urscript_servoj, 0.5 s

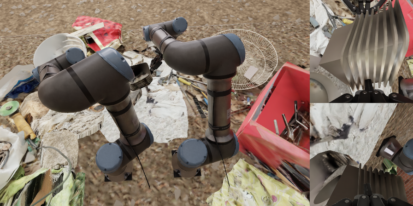R joints -77 -123 -81 -116 132 80, 481 -17 168, -70 53 -48, -68 -29 67, 0. L joints -54 -100 -110 -109 55 101, 423 125 174, -16 -84 -53, -68 -29 67, 0. Camera -188 -23 984, 50 -1 -87, -6 -100 -2
servoj([-1.3446, -2.1461, -1.4100, -2.0232, 2.3123, 1.3897]) # right
rq_move(255) # right
servoj([-0.9385, -1.7515, -1.9280, -1.8989, 0.9524, 1.7636]) # left
rq_move(254) # left

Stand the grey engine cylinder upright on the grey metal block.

servoj([-1.2608, -2.2994, -1.1872, -2.2726, 2.2815, 1.4221]) # right
servoj([-0.8658, -1.8441, -1.8727, -2.0384, 0.9516, 1.7223]) # left
rq_move(255) # left
